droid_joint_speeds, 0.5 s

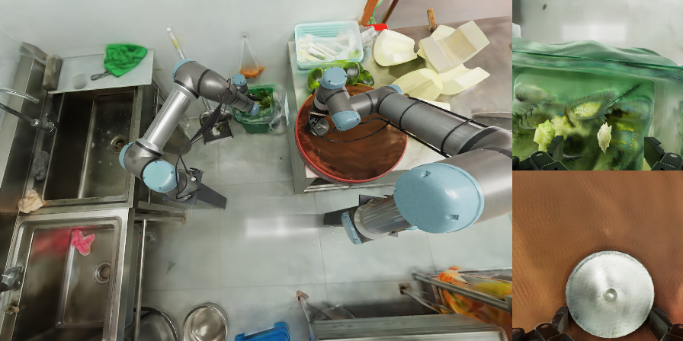R joints 115 -83 120 -127 -90 -32, 362 -130 83, 0 0 -100, -84 54 0, 87. L joints 67 -8 74 -163 -90 -35, 710 293 -380, 12 -4 -99, -21 98 -6, 87. Camera -118 3 980, 24 11 -96, 16 -99 -7

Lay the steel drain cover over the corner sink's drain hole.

[0.01, -0.05, -0.10, 0.14, 0.00, 0.01, 0.00, 0.00, 0.00, 0.00, 0.00, 0.00, 0.00, 0.00]
